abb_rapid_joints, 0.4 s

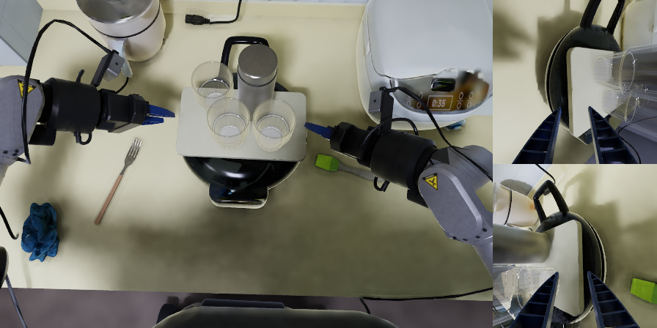R joints -15 -52 15 -108 104 -47 121, 438 -152 141, 52 60 -61, -1 -71 -71, 39. L joints -35 50 -16 -81 -87 -73 -104, 454 166 144, 20 -69 -69, -1 -71 71, 37. Camera 159 -8 842, 28 0 -96, 2 -100 1
T_ROB_R: MoveAbsJ [-15.0,-52.4,15.1,-108.4,103.6,-47.2,121.5], vmax, fine, tool0;
T_ROB_R: g_MoveTo 39.4;
T_ROB_L: MoveAbsJ [-35.2,50.2,-16.4,-80.7,-87.1,-73.4,-103.8], vmax, fine, tool0;
T_ROB_L: g_MoveTo 37.1;

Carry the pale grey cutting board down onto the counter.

T_ROB_R: MoveAbsJ [-18.9,-47.7,18.9,-103.2,107.6,-46.0,121.6], vmax, fine, tool0;
T_ROB_L: MoveAbsJ [-37.9,47.3,-22.0,-76.6,-87.6,-69.1,-102.3], vmax, fine, tool0;
T_ROB_L: g_MoveTo 37.9;
